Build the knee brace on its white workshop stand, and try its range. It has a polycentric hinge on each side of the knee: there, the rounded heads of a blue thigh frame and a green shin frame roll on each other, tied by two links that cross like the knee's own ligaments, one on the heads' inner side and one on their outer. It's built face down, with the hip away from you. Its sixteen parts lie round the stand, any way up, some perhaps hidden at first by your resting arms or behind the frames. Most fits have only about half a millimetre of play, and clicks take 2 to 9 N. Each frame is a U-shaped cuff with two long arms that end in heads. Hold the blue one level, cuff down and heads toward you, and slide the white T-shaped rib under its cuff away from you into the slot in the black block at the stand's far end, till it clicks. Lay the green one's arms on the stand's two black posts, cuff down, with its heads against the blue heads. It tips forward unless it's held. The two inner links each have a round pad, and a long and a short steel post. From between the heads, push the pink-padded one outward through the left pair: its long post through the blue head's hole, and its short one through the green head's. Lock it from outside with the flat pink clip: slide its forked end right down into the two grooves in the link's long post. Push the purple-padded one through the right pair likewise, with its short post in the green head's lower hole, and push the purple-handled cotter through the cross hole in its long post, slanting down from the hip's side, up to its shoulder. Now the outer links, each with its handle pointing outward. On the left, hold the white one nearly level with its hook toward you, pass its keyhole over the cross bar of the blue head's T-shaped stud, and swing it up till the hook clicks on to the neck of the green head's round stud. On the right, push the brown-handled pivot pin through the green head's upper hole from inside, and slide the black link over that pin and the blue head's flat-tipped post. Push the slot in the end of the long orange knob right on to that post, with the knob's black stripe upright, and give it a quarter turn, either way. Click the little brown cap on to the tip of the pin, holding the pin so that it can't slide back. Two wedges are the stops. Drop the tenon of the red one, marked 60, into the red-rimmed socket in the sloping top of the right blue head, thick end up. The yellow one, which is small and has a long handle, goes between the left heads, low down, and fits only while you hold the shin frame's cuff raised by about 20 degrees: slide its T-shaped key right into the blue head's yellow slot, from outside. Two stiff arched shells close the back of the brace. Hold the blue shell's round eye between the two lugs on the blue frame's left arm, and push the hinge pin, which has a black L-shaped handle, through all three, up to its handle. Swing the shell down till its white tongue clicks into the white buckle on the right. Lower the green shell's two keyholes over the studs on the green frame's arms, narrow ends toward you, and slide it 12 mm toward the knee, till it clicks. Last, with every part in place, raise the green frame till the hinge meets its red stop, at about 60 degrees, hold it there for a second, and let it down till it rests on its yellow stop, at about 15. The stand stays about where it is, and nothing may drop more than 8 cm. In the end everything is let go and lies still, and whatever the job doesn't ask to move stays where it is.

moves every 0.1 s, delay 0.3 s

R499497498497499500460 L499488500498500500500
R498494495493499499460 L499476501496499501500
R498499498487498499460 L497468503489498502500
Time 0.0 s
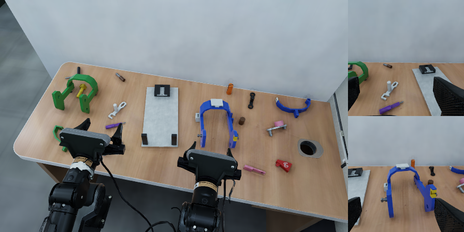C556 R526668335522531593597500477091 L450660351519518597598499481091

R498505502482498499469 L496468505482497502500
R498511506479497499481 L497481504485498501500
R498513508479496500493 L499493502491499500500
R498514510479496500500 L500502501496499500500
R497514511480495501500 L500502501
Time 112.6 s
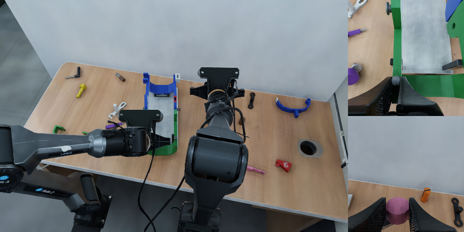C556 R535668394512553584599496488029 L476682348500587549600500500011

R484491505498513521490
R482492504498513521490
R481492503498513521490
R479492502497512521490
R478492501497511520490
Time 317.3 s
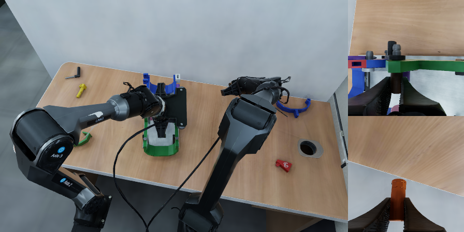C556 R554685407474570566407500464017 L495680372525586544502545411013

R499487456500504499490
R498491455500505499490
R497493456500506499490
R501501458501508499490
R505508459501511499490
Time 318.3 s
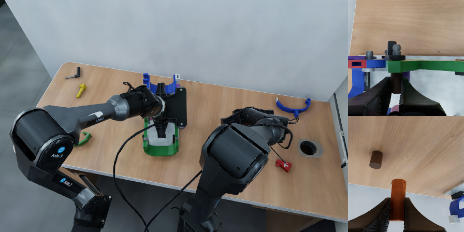C556 R552681371484571569402498479017 L495680372525586544502545411013

R502515467498511498490
R502512474498510498490
R502510481499508498490
R503510485499506498490
R504510491499504498490
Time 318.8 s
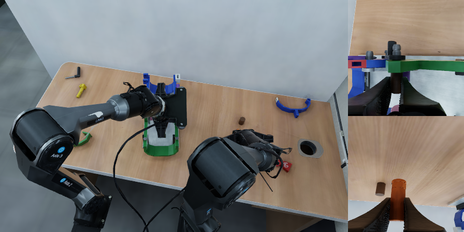C556 R550688355495572569400498495017 L495680372525586544502545411013

R504511495500503498490
R505511497
R504512497
R504511496
R504510496
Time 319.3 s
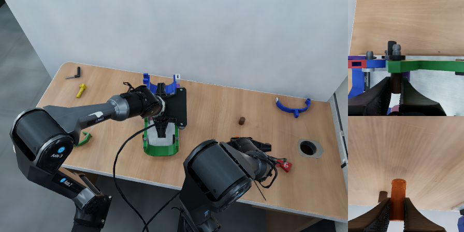C556 R550691352499572570400500498017 L495680372525586544502545411013

R503510496
R503510496
R503510495497501500490
R503509495497501500490
R503508495498502500490
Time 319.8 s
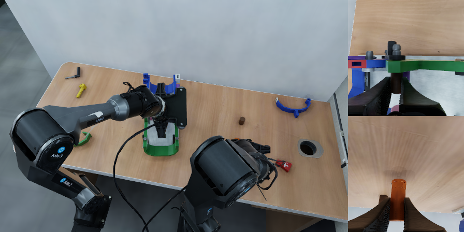C556 R550693353500571570400501499017 L495680372525586544502545411013

R503506496
R503505496
R503505496
R502505496
R502504497
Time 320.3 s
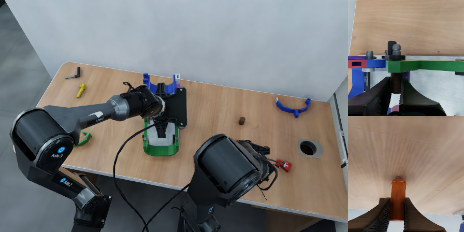C556 R551695352500571570400501499017 L495680372525586544502545411013

R501502498
hold
hold
hold
R500500500500500501518
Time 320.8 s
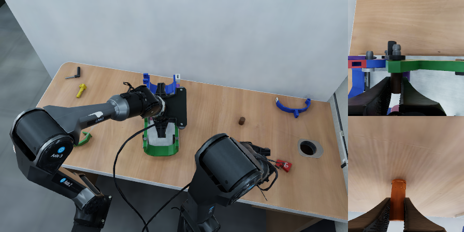C556 R551696351501573569400501500017 L495680372525586544502545411013

R500500500500500500518
R500500500500500500515
hold
hold
hold
hold
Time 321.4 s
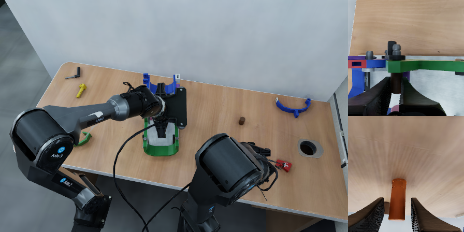C556 R551696351501573569400501500034 L495680372525586544502545411013

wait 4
R500496497
R500492495
R500489492
R499486491
R499487491501499499500
R498489491500498498500
R498493493499497496500
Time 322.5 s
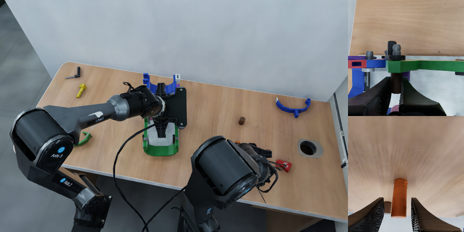C556 R552695349502573568400501501034 L495680372525586544502545411013

R497496495498496495500
R497498496498496495500
R498499496497496494500
R500500495497496493500
R501500495496496492500
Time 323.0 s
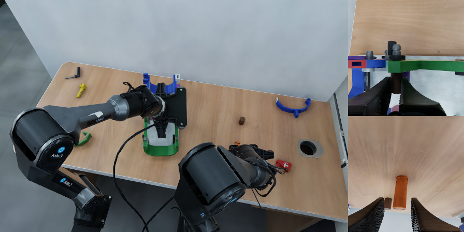C556 R552692346503574567400505499034 L495680372525586544502545411013

R500500496496496492500
R500500496497496492500
R501500496497496492500
R501500496497496492500
R502499497497496491500
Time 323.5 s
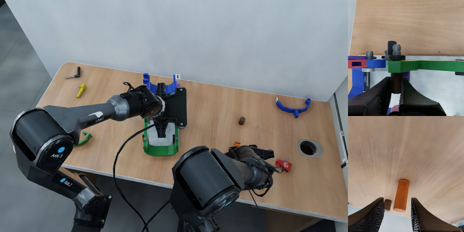C556 R552692344506576564401512494034 L495680372525586544502545411013

R502499496497496491500
R502498496497496491500
R502498496497495491500
R502498497497495491500
R502498497497495491500
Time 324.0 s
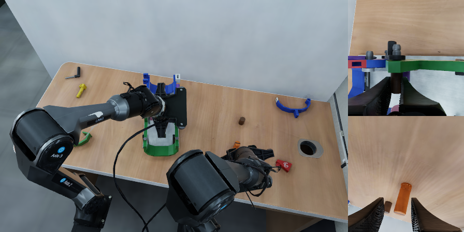C556 R552692343511578562403521491034 L495680372525586544502545411013

R502498497497496491500
R503498497497496491500
R503498497497496491500
R504497497497496491500
R504497497497496490500
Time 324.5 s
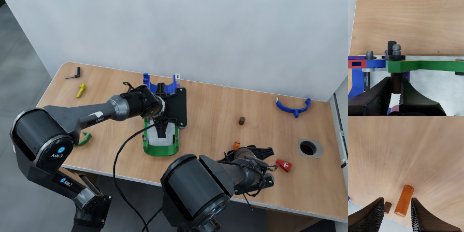C556 R553692342515579560405529485034 L495680372525586544502545411013

R504496497497496490500
R503496497497496490500
R504496497497496491500
R504496497498496491500
R504495497498496491500
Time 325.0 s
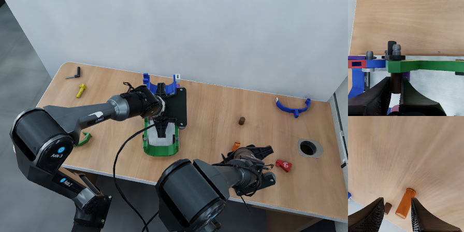C556 R554691341520579557409537480034 L495680372525586544502545411013

R503496498498497493500
R502497500499498495500
R502498500500499497500
R502497500
R501497500
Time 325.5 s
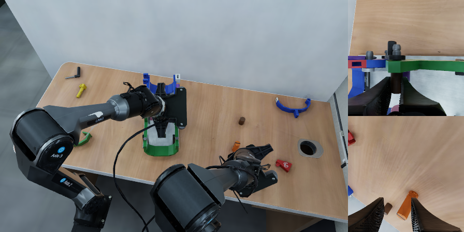C556 R555691340525579556414544475034 L495680372525586544502545411013

R501498501
hold
hold
hold
hold
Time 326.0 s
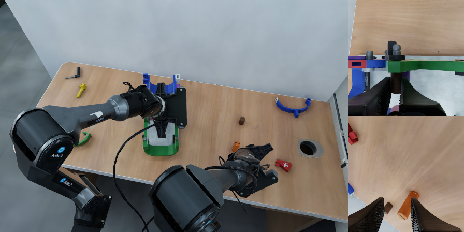C556 R555690340526579556415546474034 L495680372525586544502545411013

R501499499499499498500
R502498499499498495500
R503496498498497493500
R504496497497496491500
R507492497496495486500
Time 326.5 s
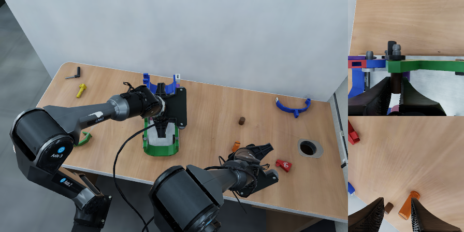C556 R555690340527578556416547474034 L495680372525586544502545411013

R509489496495493482500
R511485496496493478500
R512482496496492477500
R507484502496490477500
R502487508495487478500
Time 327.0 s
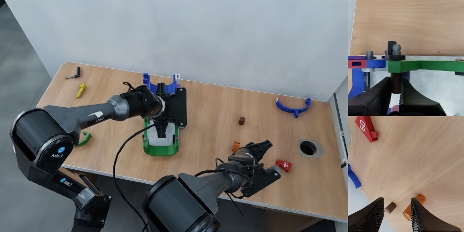C556 R557687339536575555427559467034 L495680372525586544502545411013

R494493515493485480500
R489497519492483482500
R486500519490483483500
R484504516489484484500
R484507511487485484500
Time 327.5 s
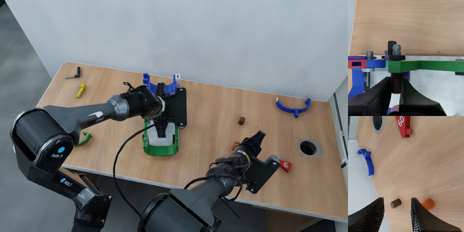C556 R558682342547566559453575453034 L495680372525586544502545411013

R484509509487486484500
R484509506486486483500
R485509504486487484500
R488510501485488483500
R491511499485488483500
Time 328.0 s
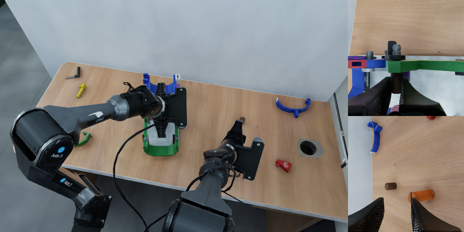C556 R549683349547564561487574434034 L495680372525586544502545411013

R496511497484490483500
R500511496484491483500
R502508497488494487500
R503507497489495487500
R503508497487494485500
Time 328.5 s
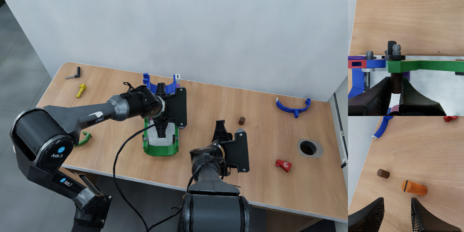C556 R545687349551564557512561421034 L495680372525586544502545411013

R504508496485493482500
R504507496485492481500
R504505497485492481500
R504503497485491480500
R503501498485491480500
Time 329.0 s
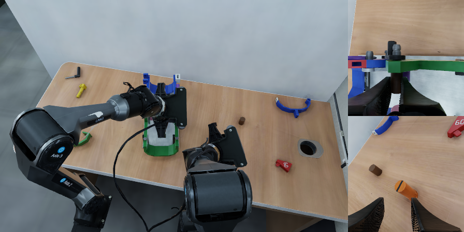C556 R546690348558563552530542415034 L495680372525586544502545411013

R503500498486491480500
R502499499486491479500
R502498499487491479500
R502498500491494485500
R503499499495498492500
